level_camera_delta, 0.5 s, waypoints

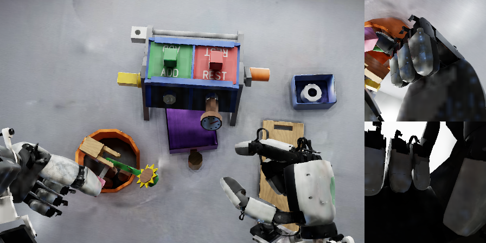R 80 726 138, -92 -16 35, -38 23 -90, 35, tips 44 104 69, 46 44 74, 27 74 5, 40 74 -9, 51 73 -27. L -140 789 117, 90 30 30, -36 92 15, 16, tips 36 -93 67, 35 -50 69, 12 -75 5, 24 -76 -10, 38 -78 -26. Camera 890, 0 96 27, 100 0 0

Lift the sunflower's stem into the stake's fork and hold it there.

R401540485503492476506t500499500i500500500r500500500 L499500499500500500484t500500500
